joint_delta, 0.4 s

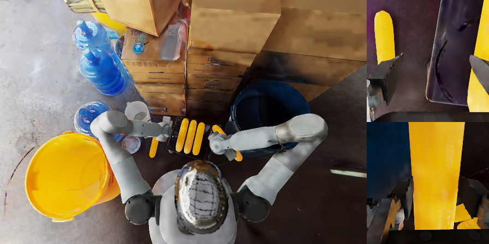R joints -119 -54 73 135 -26 27 -70, 309 -220 417, 21 -31 -93, -52 77 -37, 47. L joints 137 66 -60 -104 -150 4 -30, 419 139 244, 17 -5 -98, -21 -98 1, 75. Camera 77 39 1565, 31 0 -95, -3 -100 -1

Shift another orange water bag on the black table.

R500500500500500500500455 L476539375444427513372501
